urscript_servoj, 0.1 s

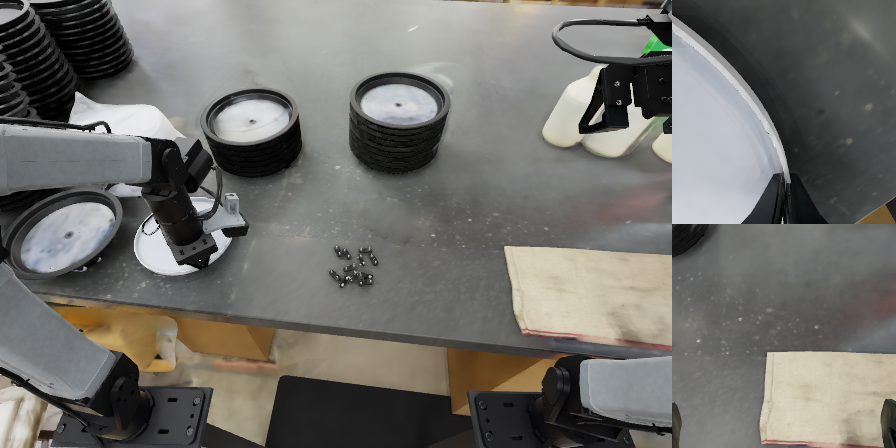R joints -14 78 99 -83 -6 -11, 280 -352 317, 47 -2 -88, -3 -100 1, 98. L joints -9 96 54 -52 0 45, 251 259 31, -7 2 -100, -81 -58 5, 4. Camera -68 -8 577, 60 2 -80, 2 -100 -2
servoj([-0.2431, 1.3577, 1.7220, -1.4535, -0.1000, -0.1970]) # right
rq_move(0) # right
servoj([-0.1642, 1.6772, 0.9462, -0.9066, -0.0077, 0.7857]) # left
rq_move(244) # left

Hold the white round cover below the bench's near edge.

servoj([-0.1672, 1.6456, 0.9777, -0.9179, -0.0085, 0.7830]) # left
rq_move(255) # left
